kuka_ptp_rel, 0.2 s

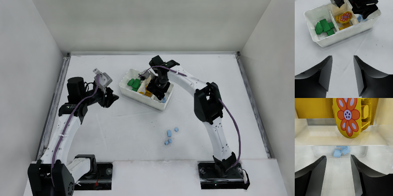R joints 33 133 116 -60 -8 -31, 396 -38 59, 11 24 -97, 90 -43 0, 44. L joints -1 61 46 -15 44 22, 305 192 218, 61 -71 -36, -75 -66 2, 41. Camera -173 42 969, 52 -1 -86, -1 -100 0

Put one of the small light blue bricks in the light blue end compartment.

R: PTP_REL {A1 0.40, A2 0.17, A3 11.32, A4 -10.99, A5 -0.28, A6 -2.04}
R: GRIP(44.4)
L: GRIP(40.1)
